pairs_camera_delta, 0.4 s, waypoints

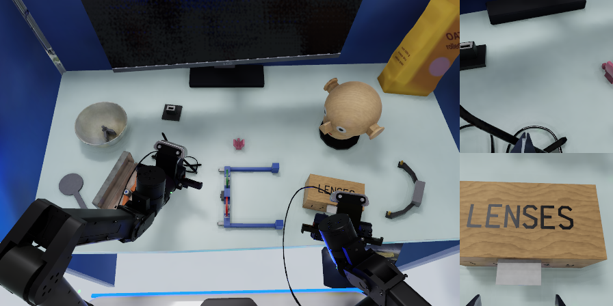R 255 159 811, 14 -27 95, 98 18 -9, 53. L -128 17 889, 30 -56 77, 94 29 -16, 0. Camera 864, 0 -46 -89

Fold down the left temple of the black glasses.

R: position x=+0 y=+0 z=+0 rotation rx=-0.1 ry=+0.0 rz=+0.0 grip=+1 | L: position x=-16 y=+2 z=+19 rotation rx=+0.6 ry=+0.4 rz=+0.7
